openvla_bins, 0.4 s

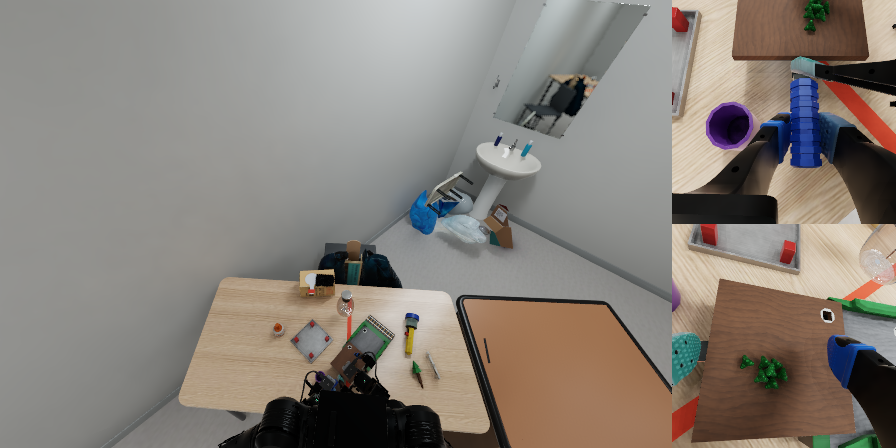R 49 565 1030, -48 -5 88, 65 -69 31, 94. L -21 621 980, 44 13 89, 75 50 -44, 20. Camera 1195, 2 -70 -72

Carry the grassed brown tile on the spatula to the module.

135 121 135 128 128 128 254 128 128 128 128 128 128 0
